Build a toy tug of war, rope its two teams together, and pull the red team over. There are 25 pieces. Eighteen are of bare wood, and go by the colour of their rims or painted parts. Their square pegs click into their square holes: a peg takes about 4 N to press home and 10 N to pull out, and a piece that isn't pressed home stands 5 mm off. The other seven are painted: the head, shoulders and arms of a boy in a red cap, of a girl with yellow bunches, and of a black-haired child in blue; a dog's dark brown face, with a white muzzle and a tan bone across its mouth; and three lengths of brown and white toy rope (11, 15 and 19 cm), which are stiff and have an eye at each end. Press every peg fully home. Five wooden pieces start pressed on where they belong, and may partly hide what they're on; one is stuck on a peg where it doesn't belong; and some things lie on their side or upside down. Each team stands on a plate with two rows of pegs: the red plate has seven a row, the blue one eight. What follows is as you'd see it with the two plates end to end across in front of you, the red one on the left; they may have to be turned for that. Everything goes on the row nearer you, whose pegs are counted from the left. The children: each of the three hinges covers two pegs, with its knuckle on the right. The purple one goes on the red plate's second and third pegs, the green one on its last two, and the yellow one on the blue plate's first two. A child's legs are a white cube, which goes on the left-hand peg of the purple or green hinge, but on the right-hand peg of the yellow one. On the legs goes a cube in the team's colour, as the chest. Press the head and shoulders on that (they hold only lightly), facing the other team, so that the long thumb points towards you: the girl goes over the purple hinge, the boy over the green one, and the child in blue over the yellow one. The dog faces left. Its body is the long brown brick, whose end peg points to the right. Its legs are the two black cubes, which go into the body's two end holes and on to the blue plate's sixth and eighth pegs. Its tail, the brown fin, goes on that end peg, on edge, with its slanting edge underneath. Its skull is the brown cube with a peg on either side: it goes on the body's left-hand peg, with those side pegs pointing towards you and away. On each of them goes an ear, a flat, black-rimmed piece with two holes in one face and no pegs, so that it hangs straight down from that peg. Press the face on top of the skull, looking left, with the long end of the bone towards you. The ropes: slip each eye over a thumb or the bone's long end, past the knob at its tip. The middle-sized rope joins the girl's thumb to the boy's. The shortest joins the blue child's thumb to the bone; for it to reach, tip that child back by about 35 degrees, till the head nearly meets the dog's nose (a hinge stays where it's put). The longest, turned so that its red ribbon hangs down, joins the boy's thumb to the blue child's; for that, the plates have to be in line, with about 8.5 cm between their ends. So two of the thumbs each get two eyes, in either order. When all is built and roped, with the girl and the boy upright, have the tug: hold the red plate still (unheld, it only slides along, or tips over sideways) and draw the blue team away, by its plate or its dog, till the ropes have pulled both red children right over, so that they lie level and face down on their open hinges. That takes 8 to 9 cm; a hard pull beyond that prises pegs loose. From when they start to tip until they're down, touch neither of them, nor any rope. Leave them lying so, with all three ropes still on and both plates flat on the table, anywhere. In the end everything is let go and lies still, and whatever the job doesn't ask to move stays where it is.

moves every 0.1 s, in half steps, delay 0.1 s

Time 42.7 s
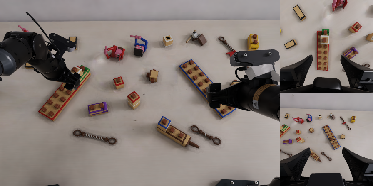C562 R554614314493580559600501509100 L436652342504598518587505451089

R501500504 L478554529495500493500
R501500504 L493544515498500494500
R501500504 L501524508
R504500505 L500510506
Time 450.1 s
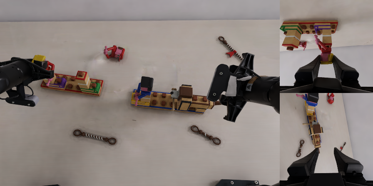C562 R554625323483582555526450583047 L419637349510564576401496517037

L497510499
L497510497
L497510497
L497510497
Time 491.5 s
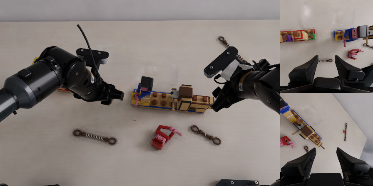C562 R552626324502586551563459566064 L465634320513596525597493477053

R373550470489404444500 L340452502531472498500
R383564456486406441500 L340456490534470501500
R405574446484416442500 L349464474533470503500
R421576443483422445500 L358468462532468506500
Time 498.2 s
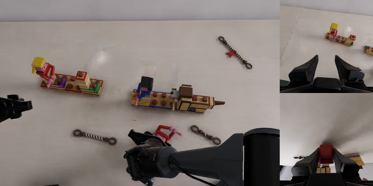C562 R514670296526586543416499554037 L415625308491582557599501515053

R496456501498504501490
R479452501496510512490
R444462504488526527490
R420472508483538537490
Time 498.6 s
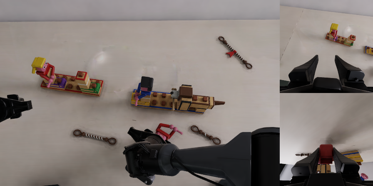C562 R511666296525588540419497558037 L415625308491582557599501515053

R387470522476552553490
R367468531470560561490
R358458543468560566490
R358448549470556567490
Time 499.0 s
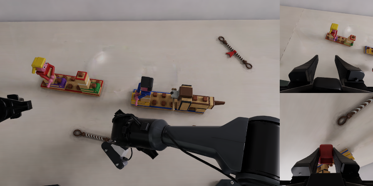C562 R493662302507597521444487582037 L415625308491582557599500515053

R364434560472552567490
R369424568475548568490
R377408579477546569490
R381396585478544571490
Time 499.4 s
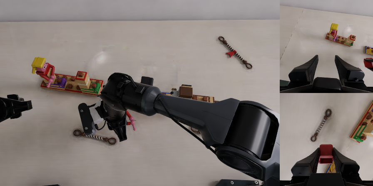C562 R473653313478597509475485596037 L415625308491582557599500515053

R396384591482540570490
R407376593484536569490
R425376589488530563490
R438378583491526560490
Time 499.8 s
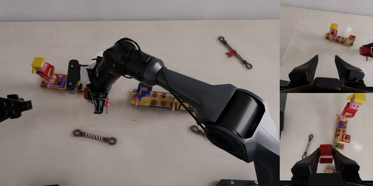C562 R459638329448585509502491600037 L415625308491582557599500515053

R453392571495520553490
R461402564497516547490
R466432554501512540490
R468456549503508533490
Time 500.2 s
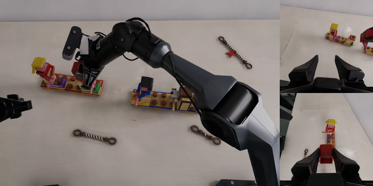C562 R453627340431571512515497599037 L415625308491582557599500515053

R471494533505504521490
R476520523505502513490
R482528508501500510490
R489530498498500507490
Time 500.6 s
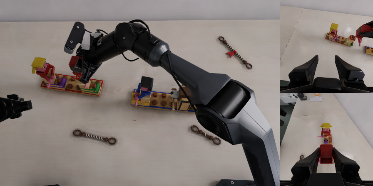C562 R450633345427567514517498599037 L415625308491582557599500515053

R492510496498500507490
R492488501503500508490
R494484500
R496484499
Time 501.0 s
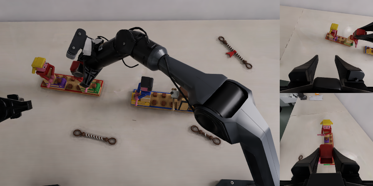C562 R450636344426566513517500599037 L415625308491582557599500515053

R496484499
R496482499
R495482498
R495482498
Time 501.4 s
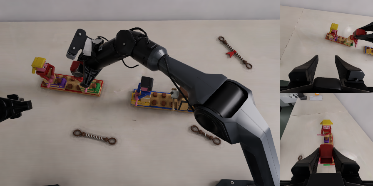C562 R449636344426566513517499599037 L415625308491582557599500515053

R496482499
R496482499
R496482499
R496482499
R496482499
R498478501
R499472503506502504490
R499474503506502504490
R499476503
R496480499
R494484496
R494488496503500503490
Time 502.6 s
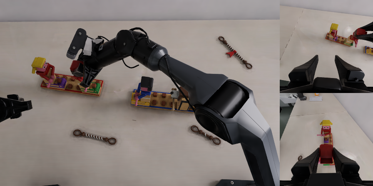C562 R450636345426566514518499598037 L415625308491582557599500515053

R492488496
R494488496
R494488496
R494486496
